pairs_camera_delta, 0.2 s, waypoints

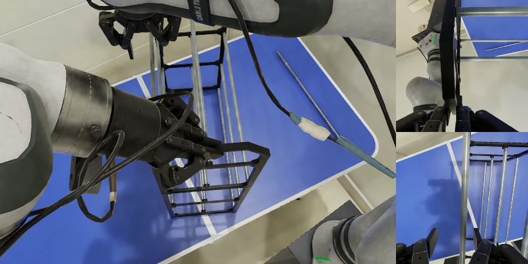R -102 -158 627, -3 46 89, 99 -9 8, 56. L 21 24 455, 75 22 63, -8 -90 42, 12. Camera 918, 0 -42 -91

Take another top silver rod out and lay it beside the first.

R: position x=+10 y=-4 z=+2 rotation rx=+2.2 ry=+2.1 rz=+1.2 | L: rotation rx=+0.0 ry=+0.0 rz=+0.0 grip=-12
